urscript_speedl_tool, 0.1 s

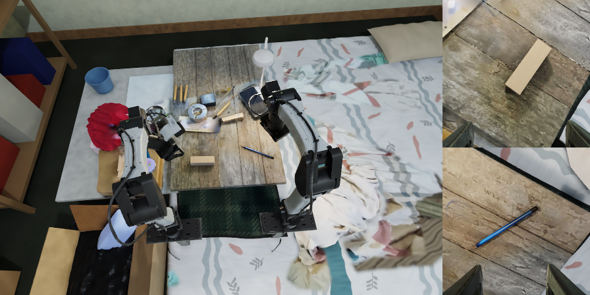R 183 809 493, 8 99 12, 53 5 -84, 48. L -190 816 444, 49 84 24, 59 -12 -79, 68. Camera 986, -2 88 48, 100 2 0

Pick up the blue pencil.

speedl(in_tool([-0.091, -0.028, 0.172, -0.31, -0.24, 1.34]), a=5) # right
rq_move(163) # right
speedl(in_tool([-0.043, 0.012, 0.192, -0.70, 0.18, 1.06]), a=5) # left
rq_move(94) # left
